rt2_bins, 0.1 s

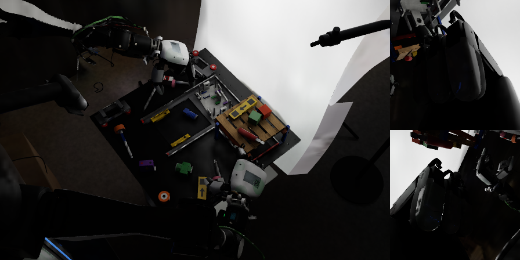R 400 -227 125, 3 95 -30, -95 -7 -31, 95, tips 31 131 71, 33 9 80, 23 74 6, 39 72 -7, 54 70 -20. L 488 91 98, -30 -70 -65, 92 -40 0, 83, tips 31 -127 77, 33 -19 81, 19 -74 13, 34 -73 -1, 48 -73 -14. Camera 27 -540 1142, 33 39 -86, 76 -65 0

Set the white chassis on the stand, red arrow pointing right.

0 128 128 128 128 128 128 0 128 128 128 128 128 128 128 128 128 128 128 128 128 128 128 139 121 125 148 121 134 40 128 128 128 128 128 128 128 128 128 128 128 128 128 128 128
